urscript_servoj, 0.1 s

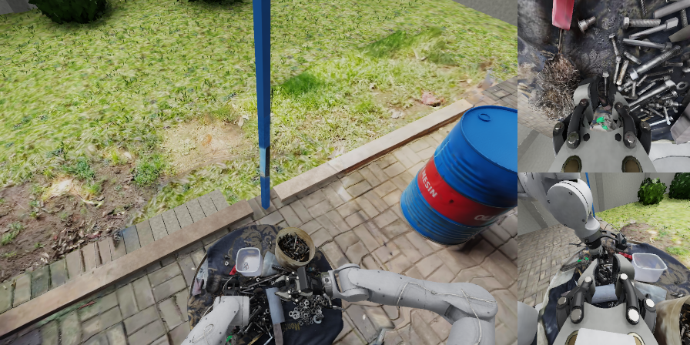R joints -12 -28 2 -115 -15 -16 -1, 412 -16 193, 33 94 -12, 94 -34 -7, 23. L joints 6 -53 -1 -98 11 39 -73, 436 138 13, 17 0 -98, -37 -93 -7, 14. Camera 222 125 1115, 56 -23 -79, -38 -93 0
servoj([-0.2075, -0.4871, 0.0286, -2.0132, -0.2601, -0.2796, -0.0235]) # right
rq_move(206) # right
servoj([0.0966, -0.9304, -0.0106, -1.7070, 0.1851, 0.6788, -1.2807]) # left
rq_move(226) # left

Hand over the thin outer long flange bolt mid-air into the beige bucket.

rq_move(207) # right
servoj([0.0987, -0.9357, -0.0093, -1.6999, 0.1822, 0.6760, -1.2826]) # left
rq_move(240) # left
